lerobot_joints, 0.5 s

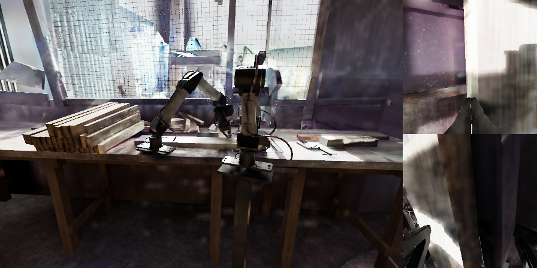R joints 6 61 5 7 -3 86, 237 -195 18, 65 13 -75, -73 -14 -66, 90. L joints -29 131 96 -55 33 38, 333 -53 31, -25 -48 -84, -86 -29 42, 0. Camera -741 -364 356, 88 40 -27, 42 -91 0
{"right_j1.pos": 5.9, "right_j2.pos": 60.5, "right_j3.pos": 5.2, "right_j4.pos": 6.8, "right_j5.pos": -3.3, "right_j6.pos": 86.4, "right_grip.pos": 100, "left_j1.pos": -28.7, "left_j2.pos": 130.5, "left_j3.pos": 95.8, "left_j4.pos": -55.0, "left_j5.pos": 32.6, "left_j6.pos": 38.0, "left_grip.pos": 0}

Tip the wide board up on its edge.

{"right_j1.pos": 5.9, "right_j2.pos": 60.6, "right_j3.pos": 5.2, "right_j4.pos": 7.2, "right_j5.pos": -3.0, "right_j6.pos": 86.7, "right_grip.pos": 100, "left_j1.pos": -33.9, "left_j2.pos": 128.4, "left_j3.pos": 88.9, "left_j4.pos": -57.4, "left_j5.pos": 37.7, "left_j6.pos": 36.8, "left_grip.pos": 0}
